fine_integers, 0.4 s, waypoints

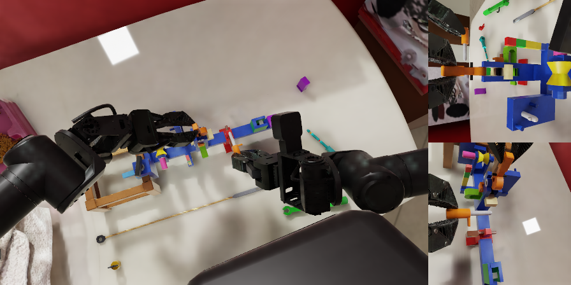R 294 -81 187, 51 29 -81, 0 -94 -34, 14. L 386 2 226, -3 -81 -59, 100 -3 -1, 16. Camera 168 29 942, 23 -8 -97, -33 -94 0
29367,-8127,18671,-27074,1291,-7401,1433,38572,238,22558,16808,16439,-8645,1570

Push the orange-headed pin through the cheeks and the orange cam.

29242,-3542,18051,-26399,1789,-7406,0,38583,349,21129,16811,16432,-8644,0
